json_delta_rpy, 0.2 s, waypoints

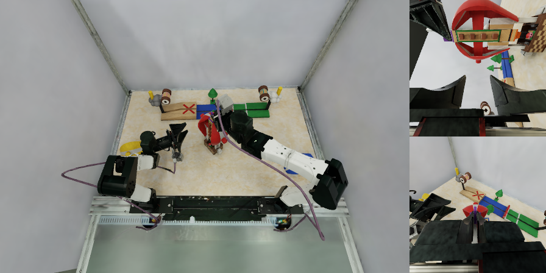R 327 5 298, 81 56 -17, 57 -82 0, 5. L 324 140 196, 37 -93 0, 0 0 -100, 62. Camera -156 12 972, 49 4 -87, 1 -100 -4

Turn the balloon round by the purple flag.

{"right": {"position": {"x": 14.6, "y": -8.5, "z": -3.2}, "rotation": {"roll": -0.1, "pitch": 0.0, "yaw": -12.0}, "grip": 0.00}, "left": {"rotation": {"roll": 0.0, "pitch": -0.1, "yaw": 0.0}}}
